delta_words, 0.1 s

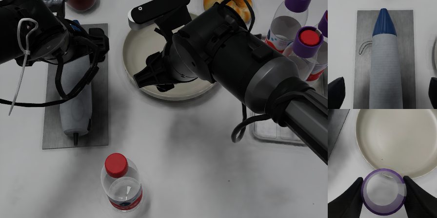R 15 536 345, -16 89 42, 90 -5 44, 40. L -166 573 402, -5 89 45, 100 1 8, 87. Camera 688, 0 89 45, 100 0 0

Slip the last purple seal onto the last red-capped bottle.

R left 27 up 34 near 51 tipaway 2 ccw 21 tipleft 1 close 5 L right 0 open 1
